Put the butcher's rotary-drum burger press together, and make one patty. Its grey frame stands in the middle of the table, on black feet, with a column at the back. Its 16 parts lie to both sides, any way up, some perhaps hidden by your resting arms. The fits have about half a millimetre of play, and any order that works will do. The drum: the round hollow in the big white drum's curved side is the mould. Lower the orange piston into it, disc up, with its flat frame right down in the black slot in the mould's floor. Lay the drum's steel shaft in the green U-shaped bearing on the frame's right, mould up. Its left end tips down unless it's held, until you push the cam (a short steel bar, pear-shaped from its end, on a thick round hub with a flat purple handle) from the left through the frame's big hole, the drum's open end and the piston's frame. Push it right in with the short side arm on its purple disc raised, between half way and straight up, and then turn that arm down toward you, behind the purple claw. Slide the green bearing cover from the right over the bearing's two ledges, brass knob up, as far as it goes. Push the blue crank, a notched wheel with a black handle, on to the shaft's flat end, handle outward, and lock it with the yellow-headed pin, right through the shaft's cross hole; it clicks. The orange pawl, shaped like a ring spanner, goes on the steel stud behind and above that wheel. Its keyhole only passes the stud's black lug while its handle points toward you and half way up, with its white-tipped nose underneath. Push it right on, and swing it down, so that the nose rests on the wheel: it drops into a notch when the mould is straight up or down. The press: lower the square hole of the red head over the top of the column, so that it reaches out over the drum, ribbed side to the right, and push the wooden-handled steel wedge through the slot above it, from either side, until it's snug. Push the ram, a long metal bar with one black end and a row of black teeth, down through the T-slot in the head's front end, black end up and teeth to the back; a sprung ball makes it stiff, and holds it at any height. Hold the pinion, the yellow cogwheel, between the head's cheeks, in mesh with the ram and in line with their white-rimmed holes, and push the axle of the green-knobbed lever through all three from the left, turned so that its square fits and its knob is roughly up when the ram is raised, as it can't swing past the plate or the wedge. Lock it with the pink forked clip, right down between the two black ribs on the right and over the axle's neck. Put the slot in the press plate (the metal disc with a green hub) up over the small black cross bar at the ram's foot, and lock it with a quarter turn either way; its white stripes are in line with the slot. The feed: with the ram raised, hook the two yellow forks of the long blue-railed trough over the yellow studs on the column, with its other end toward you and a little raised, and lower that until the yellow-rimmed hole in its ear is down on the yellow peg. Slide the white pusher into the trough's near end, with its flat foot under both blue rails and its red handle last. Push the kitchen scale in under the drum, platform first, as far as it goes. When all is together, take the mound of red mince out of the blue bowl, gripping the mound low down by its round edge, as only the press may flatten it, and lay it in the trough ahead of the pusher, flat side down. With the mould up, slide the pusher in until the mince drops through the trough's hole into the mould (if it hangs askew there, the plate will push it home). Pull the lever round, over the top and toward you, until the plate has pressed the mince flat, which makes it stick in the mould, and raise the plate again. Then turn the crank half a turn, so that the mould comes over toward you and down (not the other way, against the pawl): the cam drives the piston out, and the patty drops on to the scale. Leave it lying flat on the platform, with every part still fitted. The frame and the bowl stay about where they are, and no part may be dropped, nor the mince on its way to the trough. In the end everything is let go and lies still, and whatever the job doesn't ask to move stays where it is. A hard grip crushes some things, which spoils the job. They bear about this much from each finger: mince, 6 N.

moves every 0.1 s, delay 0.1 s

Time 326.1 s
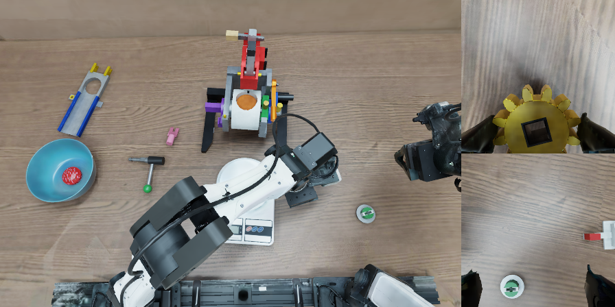C570 R591647304490591541597500523064 L543688299533594507527498404052

L502493501
hold
L500502499
L500502499
L500502499
L500502499
L500502499
L500502500
L500502500
L500502500
L499502499
L497489501499501497490
L494477501498503495490
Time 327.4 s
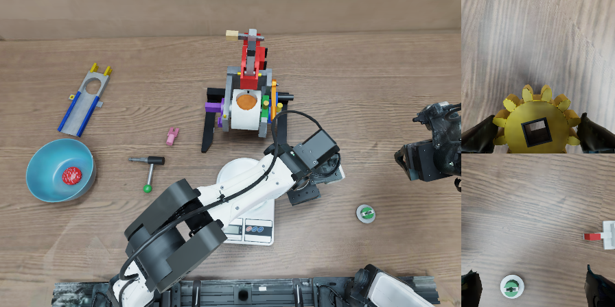C570 R591647304490591541597500523064 L544686299534594507526497404052

R493495503500504499474 L489460503498504491490
R487490507501509498474 L486446506499504487490
R476482512504511497487 L482436507500505484490
R469475515506512498500 L479435503499506482490
R461467516510512499500 L476437501500507481490
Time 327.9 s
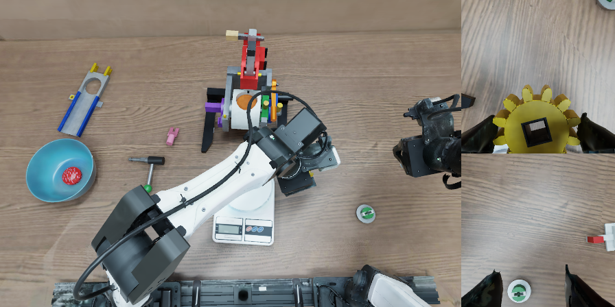C570 R584644307494590543598497519038 L538665302549587505525492404052

R456459517514513501500 L475439499500508479490
R453452515518513504500 L474442497501509479490
R452449511520513507500 L473445496502509478490
R452448505520513511500 L472447496505510478490
R451448501519513514500 L472446496506510478490
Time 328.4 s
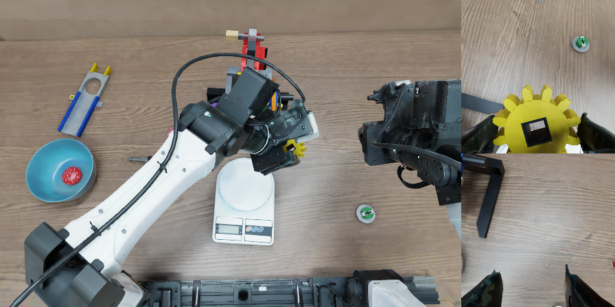C570 R558628310492578562599500512038 L525635307575566508517492402052

R453447495518513519500 L471447498509510479490
R454446492518512522500 L471448499510510480490
R456445486517511526500 L471452500511509482490
R457445483515510529500 L473452501513508483490
R460446479512508532500 L476455501513507485490
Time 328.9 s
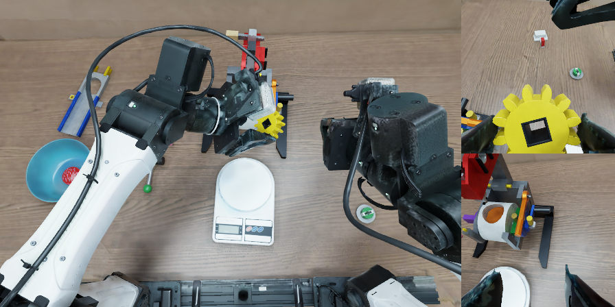C570 R538612305478561576597523510038 L513617310587548511512500401052

R462447477510506533500 L479459500512506487490
R466452477507503532500 L483468500510505491490
R469456478505501530500 L486477500508503494490
R473465486503500524500 L492486499506503496490
R474472493502498519500 L496492498504502497490
